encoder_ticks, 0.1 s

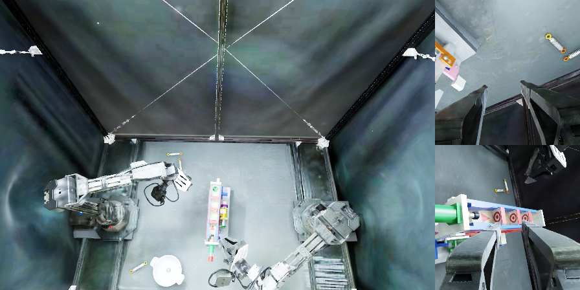R joints 39 13 0 110 -84 -139, -116 -16 274, 69 62 -36, 56 -15 82, 22. L joints 18 -12 19 6 67 143, 133 138 211, 17 -23 -96, 61 79 -8, 35. Camera -219 19 1244, 45 -2 -89, 1 -100 2
2494,2196,2049,3302,1095,471,22,2253,1911,2267,2117,2809,3674,35

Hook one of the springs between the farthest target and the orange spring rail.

2494,2196,2049,3302,1095,471,22,2321,1964,2262,2104,2810,3617,35
